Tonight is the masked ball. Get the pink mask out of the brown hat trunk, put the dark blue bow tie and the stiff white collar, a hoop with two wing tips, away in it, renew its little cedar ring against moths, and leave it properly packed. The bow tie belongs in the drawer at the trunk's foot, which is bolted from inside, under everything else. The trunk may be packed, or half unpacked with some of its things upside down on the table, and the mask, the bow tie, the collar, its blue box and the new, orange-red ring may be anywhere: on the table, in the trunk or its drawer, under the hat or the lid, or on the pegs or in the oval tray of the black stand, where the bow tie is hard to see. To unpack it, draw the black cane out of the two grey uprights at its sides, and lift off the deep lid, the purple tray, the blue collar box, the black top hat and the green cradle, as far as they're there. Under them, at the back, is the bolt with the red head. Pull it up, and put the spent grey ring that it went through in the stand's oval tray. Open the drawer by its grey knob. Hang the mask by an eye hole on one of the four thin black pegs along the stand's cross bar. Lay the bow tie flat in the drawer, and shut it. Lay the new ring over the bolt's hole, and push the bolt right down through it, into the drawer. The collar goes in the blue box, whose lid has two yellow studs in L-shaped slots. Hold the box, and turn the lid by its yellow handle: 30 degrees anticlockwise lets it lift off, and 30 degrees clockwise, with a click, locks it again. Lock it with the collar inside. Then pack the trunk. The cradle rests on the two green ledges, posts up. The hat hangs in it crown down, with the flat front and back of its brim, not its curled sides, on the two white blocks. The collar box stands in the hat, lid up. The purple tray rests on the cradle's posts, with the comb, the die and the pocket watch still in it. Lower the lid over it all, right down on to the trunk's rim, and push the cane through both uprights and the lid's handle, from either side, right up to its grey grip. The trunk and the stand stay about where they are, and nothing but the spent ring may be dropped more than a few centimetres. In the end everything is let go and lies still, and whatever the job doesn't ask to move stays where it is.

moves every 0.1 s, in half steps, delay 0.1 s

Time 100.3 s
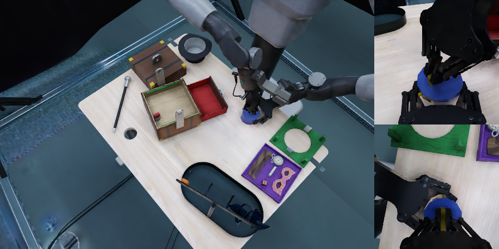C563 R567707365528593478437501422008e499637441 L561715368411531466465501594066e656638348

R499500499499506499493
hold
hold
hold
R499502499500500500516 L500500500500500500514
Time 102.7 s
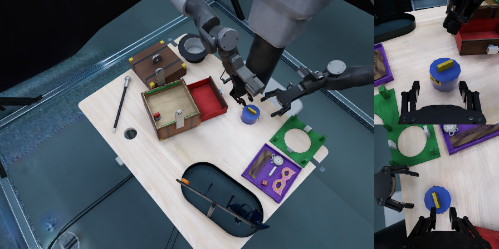C563 R555690367544584468416525451022e489637457 L576701365415532459461512591059e666625347

R487486499501512490500e485488516 L507464462487492493500
R486488500501514490500e480482517 L504468462486494494488
R476486499500518489500 L507460448482492490488
R472484500501520484500 L505452438477492489492e514456491
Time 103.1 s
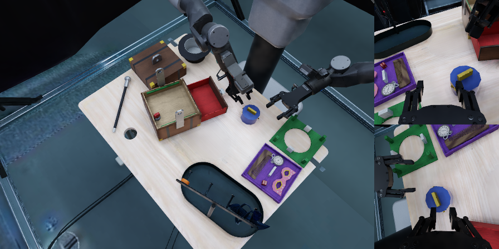C563 R552688367546581464414531460022e488637461 L578695358419533452457523587048e667619344

R486488500501512490500e485484516 L501468462486494494500e513472501
R484486499501512490500e479476516 L500478460486496494492
R477484500501516487500 L494476443480496492492
R472484500500520486500 L491470432476494490495
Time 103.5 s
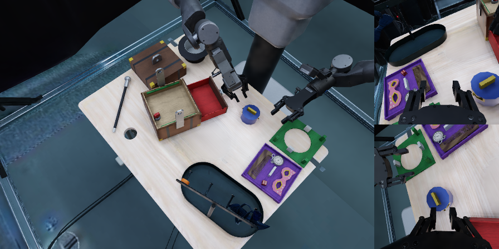C563 R548685367550577461414540470022e485635467 L578689348423531445456536582040e669614343

R477482500501520484500 L484474431477496492500
R477482500501520484500e482478527 L477480430477498492500
R476482499501520484500e479470527 L475482428474498492500
R472486503501518487500 L472488428474498492500
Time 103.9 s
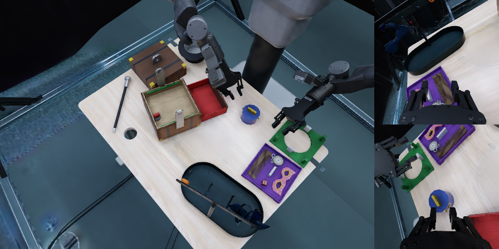C563 R544682367552572454415550483022e484634473 L574686335426527438457552574040e668611341

R476484502503520486500 L471492427477500492500
R477482500501520484500 L468492427477500492500e503510506
R484488499500512492500 L480494449483500495500e506510508
R484488502501512490500e493488518 L483498452484500496500
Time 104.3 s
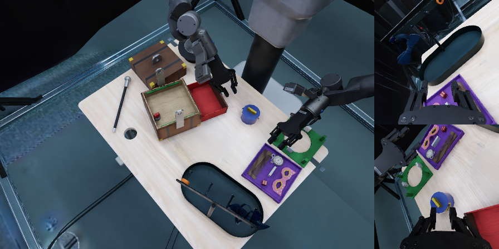C563 R540679368552568449418558493022e483632479 L569684322427522435460564566040e667612341

R483484500500516486500e495488523 L475500442482500493500
R473484502501520487500 L468496427477500492500
R484488502501512490500 L477494449484500496500
R484488499501512490500 L478494448483500495500
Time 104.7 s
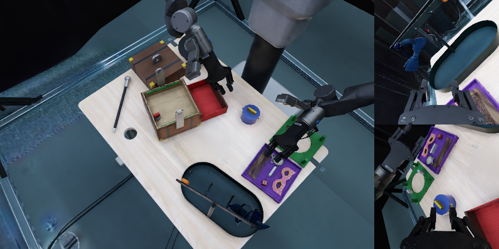C563 R536677369553564444424564502022e482631484 L564685312428518433464573558040e666616341

R482484499501516487500 L473498439480500492500
R475484500501520484500 L468494427477500492500
R483488500500514489500 L478494451484500496500
R483490500501512490500 L480494449484498496500e493526507
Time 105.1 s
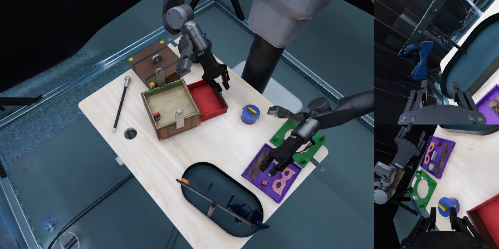C563 R533674369552560439430571511022e483631488 L560685301429513431469582548040e664620341

R480484500501516487500 L474498438480500492500e489534509
R475484500501518487500 L474498430477498492500
R484488502501512490500 L481498448484498496500
R493494499500506497500 L483496458489500497500
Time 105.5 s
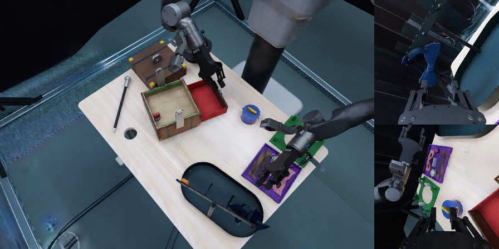C563 R529672369551557435438576518022e483630491 L555685290429509430473589538040e661625342

R497498497 L484496459487500496500
L484496462487500496500
L487498470490500496500
L491498475491498497500
